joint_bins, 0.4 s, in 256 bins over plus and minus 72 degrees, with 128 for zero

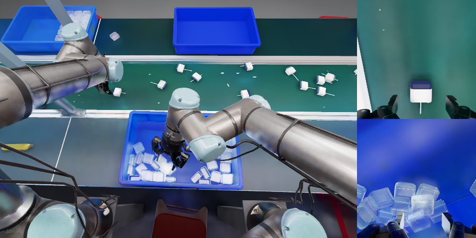R joints 118 -88 128 -116 -69 -124, 202 51 84, -37 21 -90, -50 -87 0, 63. L joints 80 -66 107 -132 -95 89, 577 336 35, -1 -9 -100, 99 -14 0, 75. Camera 74 -7 765, 41 2 -91, 2 -100 -1

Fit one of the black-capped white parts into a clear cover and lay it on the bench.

128 130 128 126 128 126 153 129 130 128 126 128 129 181
